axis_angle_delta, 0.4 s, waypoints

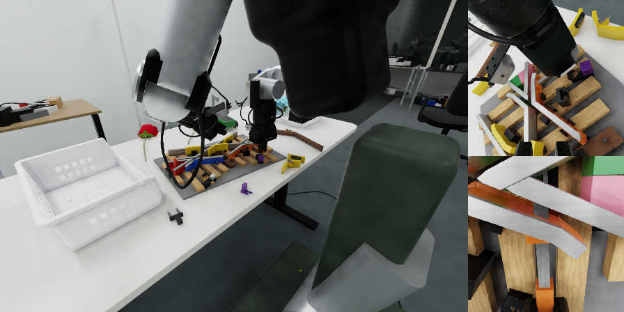R 188 -134 42, -1 0 -100, -16 -99 0, 12. L 275 8 146, -24 -80 -55, -71 53 -46, 19. Camera -295 509 447, 62 -62 -48, -70 -71 0

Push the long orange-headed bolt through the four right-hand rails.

right position: 0.9 -0.1 0.1; rotation: 0.00 -0.97 -0.26 0.4; gripper: 0.0
left position: 0.0 0.1 0.0; rotation: 0.88 -0.44 -0.20 0.1; gripper: 2.0
